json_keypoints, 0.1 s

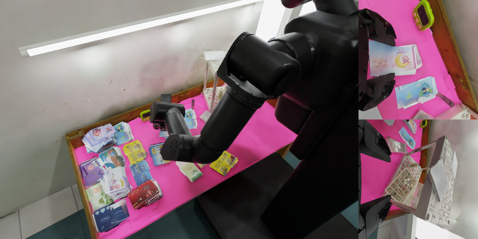R 263 -217 206, 80 14 -58, 16 -99 -2, 82. L 437 247 19, 41 -28 -87, -52 -85 3, 71. Camera -261 588 919, 59 -34 -73, -50 -86 0
{"right": {"points": [166.5, -233.9, 275.4, 254.8, -166.2, 207.3, 271.2, -267.3, 205.1]}, "left": {"points": [387.4, 281.0, 122.7, 413.1, 208.3, 20.2, 460.4, 285.6, 17.4]}}

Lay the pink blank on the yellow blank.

{"left": {"points": [385.9, 281.4, 124.8, 413.3, 210.8, 22.5, 457.7, 283.4, 19.7]}}
